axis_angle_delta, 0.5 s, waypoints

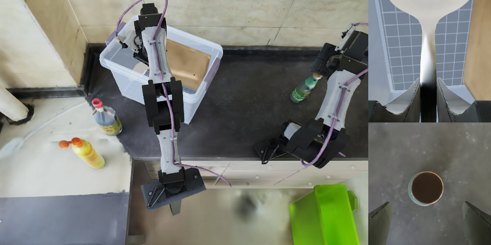R 166 -427 207, 51 -57 -64, -74 -67 0, 66. L 397 155 183, 28 12 -95, 69 -71 12, 13. Camera -168 275 895, 40 -17 -90, -35 -94 2

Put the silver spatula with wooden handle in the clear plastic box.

right position: 0.0 0.0 0.0; rotation: 0.20 -0.56 0.81 0.1; gripper: 6.6
left position: -0.4 0.8 -6.5; rotation: 0.92 0.39 0.06 7.0; gripper: 0.0
